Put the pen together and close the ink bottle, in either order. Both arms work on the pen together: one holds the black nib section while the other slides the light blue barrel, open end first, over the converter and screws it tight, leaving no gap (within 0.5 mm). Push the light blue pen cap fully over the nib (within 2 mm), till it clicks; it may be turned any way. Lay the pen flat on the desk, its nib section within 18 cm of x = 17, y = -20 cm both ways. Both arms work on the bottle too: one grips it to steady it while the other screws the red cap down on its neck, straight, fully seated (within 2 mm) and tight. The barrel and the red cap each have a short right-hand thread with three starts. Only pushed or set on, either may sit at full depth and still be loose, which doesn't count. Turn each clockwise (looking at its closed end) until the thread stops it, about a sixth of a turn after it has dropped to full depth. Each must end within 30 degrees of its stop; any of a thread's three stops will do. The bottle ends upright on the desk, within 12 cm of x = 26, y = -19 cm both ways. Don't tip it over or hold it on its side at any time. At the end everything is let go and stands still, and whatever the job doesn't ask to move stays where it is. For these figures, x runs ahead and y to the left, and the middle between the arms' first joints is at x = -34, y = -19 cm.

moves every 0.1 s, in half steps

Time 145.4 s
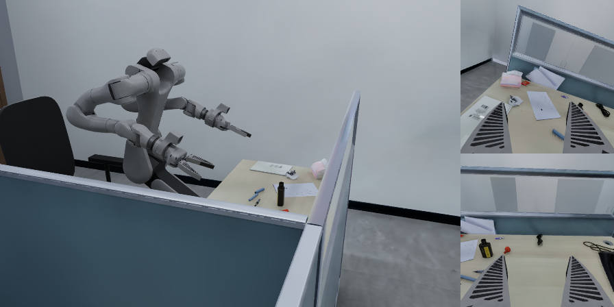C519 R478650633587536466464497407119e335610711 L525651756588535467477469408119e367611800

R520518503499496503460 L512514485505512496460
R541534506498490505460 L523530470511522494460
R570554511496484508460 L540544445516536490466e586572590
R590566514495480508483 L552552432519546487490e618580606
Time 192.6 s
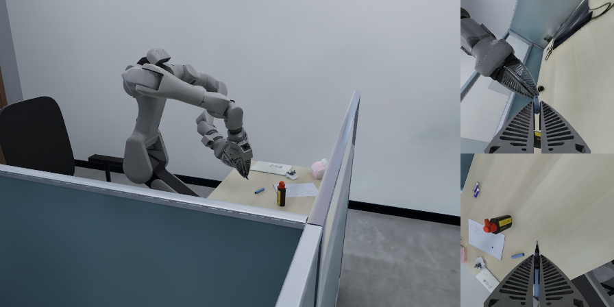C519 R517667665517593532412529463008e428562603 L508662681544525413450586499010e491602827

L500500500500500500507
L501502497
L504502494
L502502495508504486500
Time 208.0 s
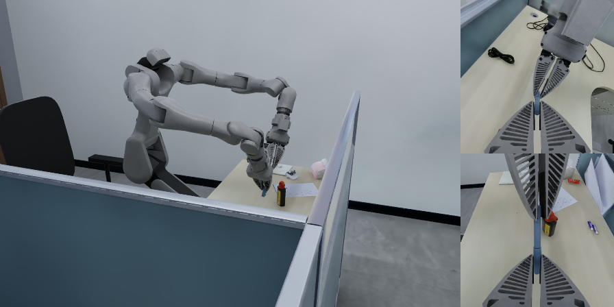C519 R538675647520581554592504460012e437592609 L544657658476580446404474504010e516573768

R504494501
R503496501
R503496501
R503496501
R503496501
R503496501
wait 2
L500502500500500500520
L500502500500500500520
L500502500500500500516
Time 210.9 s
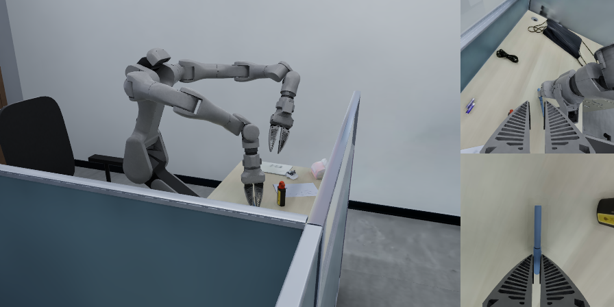C519 R527701649507598479599495513012e457586623 L550641671476581446403474504028e516559777

R503506501474486505490 L501490497
R504512501485492506490 L497494499
R503514497492498503490
R496518501
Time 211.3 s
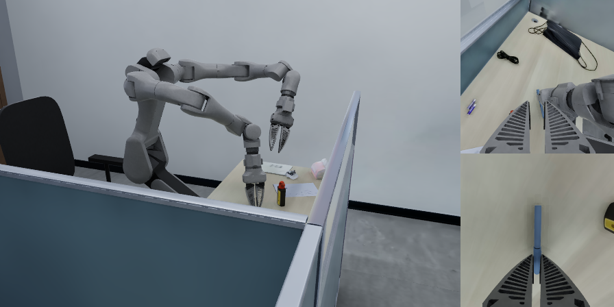C519 R528703649506595470598499517012e463586630 L550640671476580446403474505028e516559777

R495514498e507494508 Le498484494
R496512495e507490508 Le497484492
L508490497
R502502499
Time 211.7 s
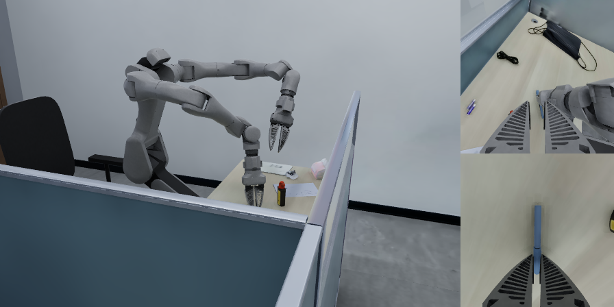C519 R528705649506595470598499518012e464585631 L550640671476580445403474504028e516557777

L501504502
L501504502
R496502499
R496502499
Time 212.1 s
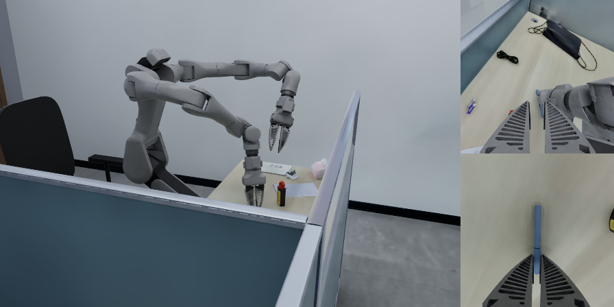C519 R528705649506595470598499517012e464585631 L550640671476580446403474504028e516557777

hold
hold
R500500500500500500516
R500500500500500500516
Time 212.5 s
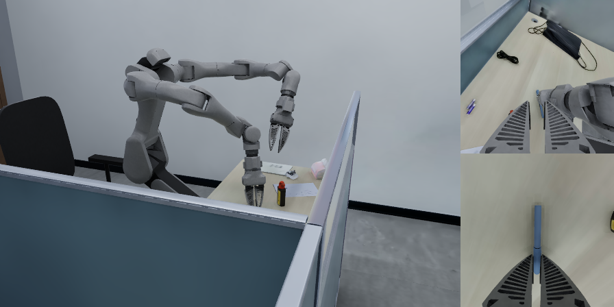C519 R528705649506595470598499517019e464586631 L550640671476580446403474504028e516557777

R499500498500500500514
hold
hold
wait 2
R499486504
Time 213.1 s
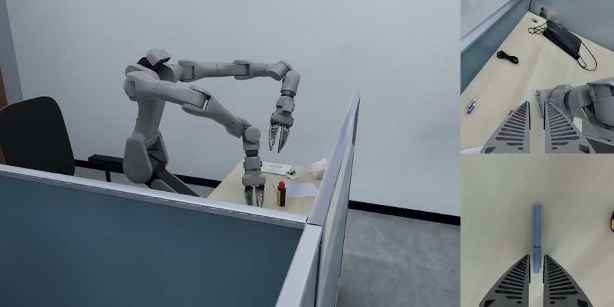C519 R528704649506595470598499518026e464585631 L550640671476580446403474504028e516557777

R499472509
R497446514
R497426520
R501428515
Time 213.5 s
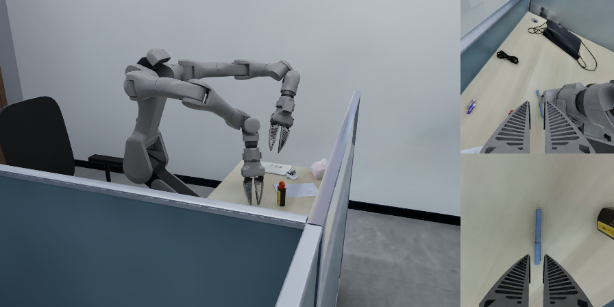C519 R527694652506595470598500518026e464579631 L550640671476580446403474504028e516557777

R503440508e505448502
R501466502e506464504
R509484501
hold
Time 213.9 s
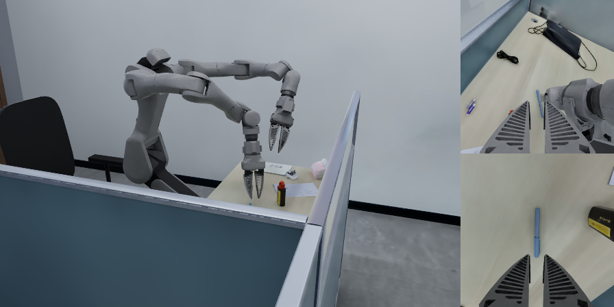C519 R527688653506595470598499517026e465573631 L550640671476580446403474504028e516557777

hold
hold
hold
hold
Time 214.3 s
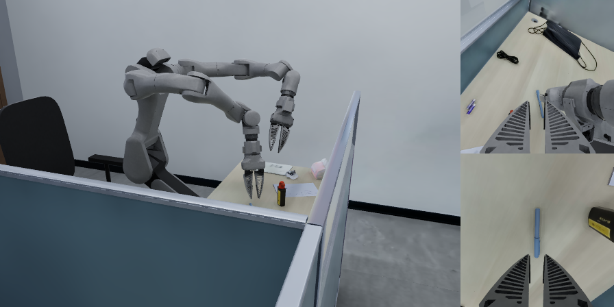C519 R527688653506595470598499518026e465573631 L550640671476580446403474504028e516557777

hold
hold
hold
hold
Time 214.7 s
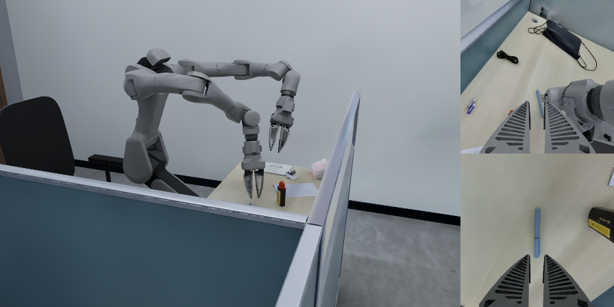C519 R527688653506595470598499518026e465573631 L550640671476580446403474504028e516557777

hold
hold
hold
hold
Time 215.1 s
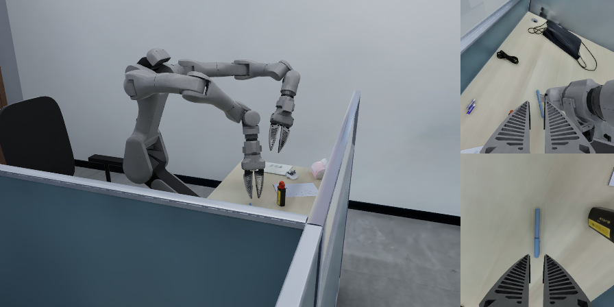C519 R527688653506595470598499518026e465573631 L550640671476580446403474504028e516557777

done
